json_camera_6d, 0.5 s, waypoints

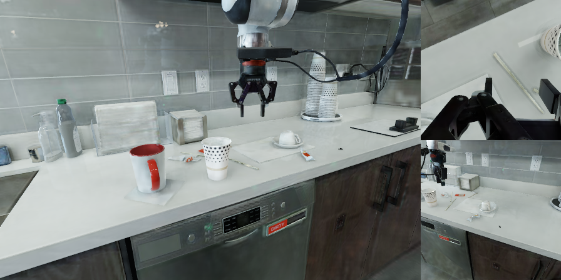R 127 -79 651, 3 98 18, -100 3 -1, 58. Camera 310, -4 -95 -31
{"arm": {"position": [0.127, -0.079, 0.651], "rotation": [0.012, 0.176, -0.984, -1.000, 0.031, -0.007], "gripper": 0.058}}

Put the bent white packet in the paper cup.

{"arm": {"position": [0.310, -0.057, 0.757], "rotation": [-0.123, -0.118, -0.985, -0.992, 0.003, 0.123], "gripper": 0.058}}
